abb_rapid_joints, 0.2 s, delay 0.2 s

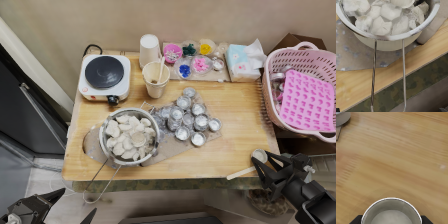R joints 8 30 15 -99 -25 3 23, 392 -231 22, 81 30 -51, 35 -94 1, 38. L joints -11 -25 1 127 34 -15 -69, 315 198 145, 60 -37 -71, -53 -85 -1, 64. Camera 329 62 511, 39 -9 -92, -6 -100 7
T_ROB_R: MoveAbsJ [8.3,29.6,14.8,-98.8,-25.3,3.1,23.0], vmax, fine, tool0;
T_ROB_R: g_MoveTo 37.9;
T_ROB_L: MoveAbsJ [-10.8,-25.5,0.5,127.5,33.8,-14.8,-68.9], vmax, fine, tool0;
T_ROB_L: g_MoveTo 64.4;

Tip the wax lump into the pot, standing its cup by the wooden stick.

T_ROB_R: MoveAbsJ [7.7,28.9,14.9,-96.9,-25.4,3.2,22.2], vmax, fine, tool0;
T_ROB_R: g_MoveTo 33.0;
T_ROB_L: g_MoveTo 65.2;
